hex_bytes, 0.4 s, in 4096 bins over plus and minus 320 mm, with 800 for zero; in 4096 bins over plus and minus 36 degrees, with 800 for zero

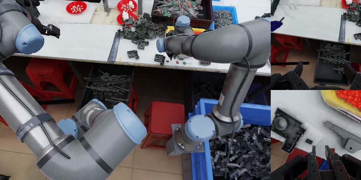R 259 900 755, 0 100 -1, 94 0 34, 23. L -396 504 551, -2 87 49, 100 1 2, 88. Camera 943, -1 88 48, 100 1 0

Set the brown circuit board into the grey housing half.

7B98528108028087F3BBA800800800800800800000
